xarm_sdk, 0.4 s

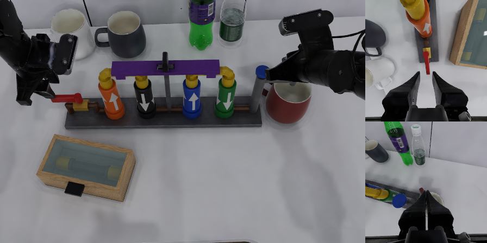R 443 -199 154, 67 19 -72, 30 -96 1, 0. L 411 275 112, 11 -9 -99, -99 8 -12, 27. Camera -23 -13 719, 50 3 -86, 2 -100 -2
right.set_servo_cartesian([443.4, -199.1, 154.2, 178.9, -43.9, 18.0])
right.set_gripper_position(0)
left.set_servo_cartesian([411.4, 274.8, 112.1, -173.2, -4.4, -95.4])
left.set_gripper_position(233)

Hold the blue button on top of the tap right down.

right.set_servo_cartesian([440.8, -161.7, 188.3, 181.6, -32.6, 18.5])
left.set_servo_cartesian([411.5, 274.8, 112.1, -173.1, -4.4, -95.3])
left.set_gripper_position(241)
